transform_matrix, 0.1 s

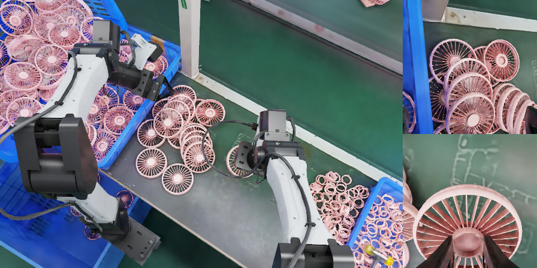R 321 18 75, 11 31 -94, 31 -91 -27, 25. L 353 317 146, 49 -35 -80, -7 -93 36, 96. Camera 49 -15 868, 32 20 -93, 53 -85 0
right matrix: 0.945 0.309 0.107 0.321 0.264 -0.913 0.311 0.018 0.194 -0.266 -0.944 0.075; gripper: 0.025
left matrix: 0.869 -0.066 0.490 0.353 0.126 -0.929 -0.349 0.317 0.479 0.365 -0.799 0.146; gripper: 0.096

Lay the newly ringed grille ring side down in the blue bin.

right matrix: 0.949 0.196 0.248 0.324 0.000 -0.783 0.622 0.021 0.316 -0.590 -0.743 0.123; gripper: 0.020
left matrix: 0.813 -0.038 0.582 0.329 0.391 -0.705 -0.592 0.246 0.432 0.709 -0.558 0.175; gripper: 0.095
